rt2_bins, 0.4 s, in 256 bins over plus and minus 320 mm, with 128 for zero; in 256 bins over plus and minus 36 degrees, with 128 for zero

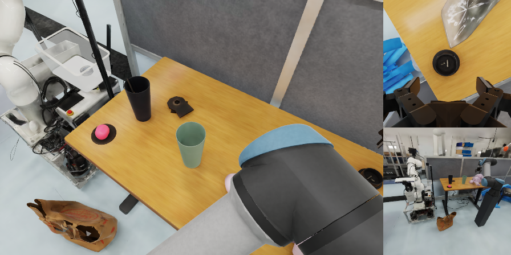R 795 -286 134, 0 0 -100, 48 88 0, 85. Camera 164 -8 760, 49 35 -80, 57 -82 -1

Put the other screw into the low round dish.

1 128 128 128 128 128 128 0
